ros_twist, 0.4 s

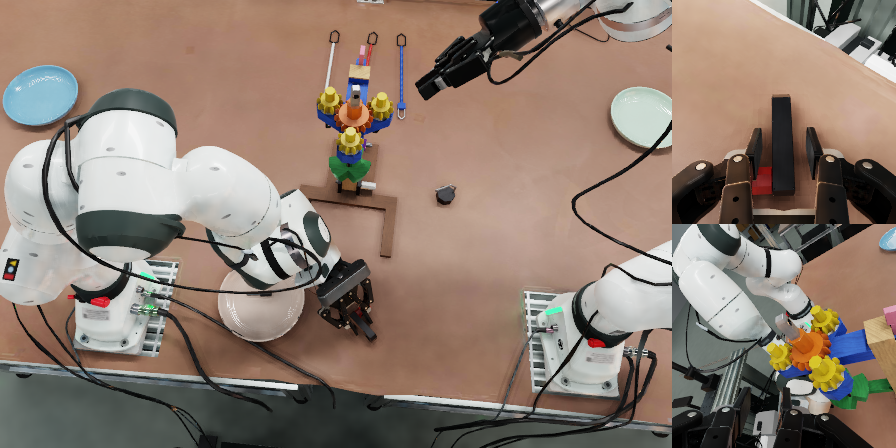R 218 -87 534, -43 74 -52, 80 5 -60, 31. L -46 -32 21, -57 -52 -63, -68 73 0, 40. Camera -283 21 1153, 39 2 -92, 8 -100 1

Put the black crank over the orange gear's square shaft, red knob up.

right_twist: {linear: {x: 0.000, y: 0.000, z: 0.000}, angular: {x: 0.00, y: 0.00, z: 0.00}}
right_gripper: {position: 0.030}
left_twist: {linear: {x: 0.000, y: 0.001, z: 0.001}, angular: {x: -0.01, y: 0.01, z: 0.00}}
left_gripper: {position: 0.000}
